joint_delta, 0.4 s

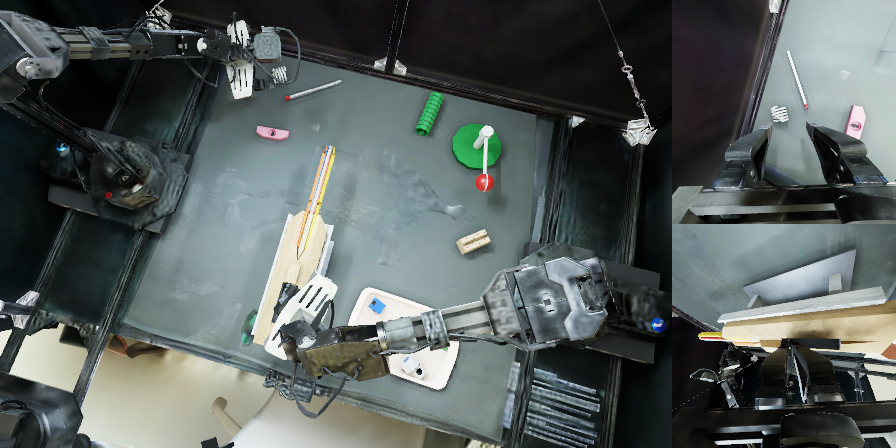R joints 27 33 -23 -32 74 -125, -147 64 139, 40 34 -85, -89 37 -27, 0. L joints 60 -4 47 -27 16 67, 310 258 80, 39 -40 -83, -91 -33 -27, 50. Camera -204 -40 936, 24 7 -97, 26 -97 0

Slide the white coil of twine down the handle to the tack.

L571569424418601498501
